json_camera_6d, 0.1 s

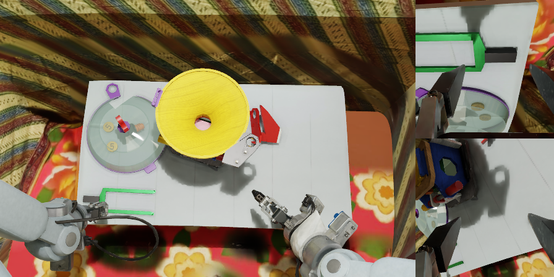R 129 143 1223, -43 -37 82, 62 55 57, 72. L -284 156 1273, 2 -8 100, -100 -5 2, 67. Camera 1316, 0 -27 -96
{"right": {"position": [0.129, 0.143, 1.223], "rotation": [0.662, -0.749, 0.003, 0.616, 0.546, 0.568], "gripper": 0.072}, "left": {"position": [-0.284, 0.156, 1.273], "rotation": [-0.049, 0.996, 0.080, -0.999, -0.050, 0.016], "gripper": 0.067}}

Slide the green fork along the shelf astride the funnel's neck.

{"right": {"position": [0.129, 0.143, 1.223], "rotation": [0.662, -0.749, 0.003, 0.616, 0.547, 0.567], "gripper": 0.072}, "left": {"position": [-0.284, 0.155, 1.278], "rotation": [-0.051, 0.996, 0.079, -0.998, -0.053, 0.017], "gripper": 0.068}}
